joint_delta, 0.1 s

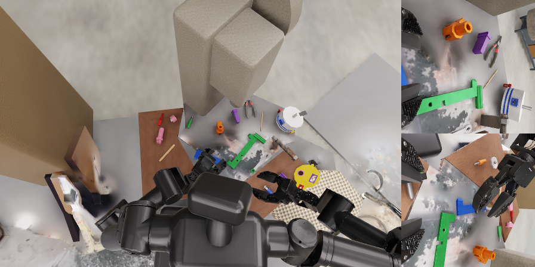R joints 110 -75 -56 -135 -34 -9 14, 220 -186 94, 34 75 -57, 91 -41 0, 52. L joints 4 33 -38 -141 33 56 23, 336 -15 71, 64 -49 -59, -62 -78 -3, 49. Camera 20 58 1302, 32 1 -95, 6 -100 1

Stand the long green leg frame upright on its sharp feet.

R500500500500500500500501 L430350451588503597554499
